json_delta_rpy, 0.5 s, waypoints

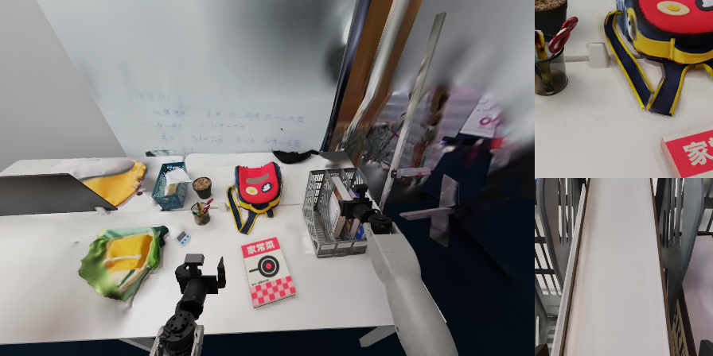R 721 -276 266, 90 12 -42, 13 -99 0, 65. L 450 250 294, 94 0 -35, 0 -100 -1, 89. Base. Camera 159 59 913, 74 0 -67, 0 -100 0

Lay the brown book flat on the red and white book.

{"right": {"position": {"x": 15.0, "y": 2.8, "z": 0.5}, "rotation": {"roll": 0.0, "pitch": -0.2, "yaw": 0.0}, "grip": 0.27}, "left": {"position": {"x": 0.0, "y": 0.0, "z": -0.3}, "rotation": {"roll": 0.0, "pitch": -0.1, "yaw": 0.0}, "grip": 1.00}, "base": {"forward": -0.2, "left": 0.0, "turn_left": 0.0}}
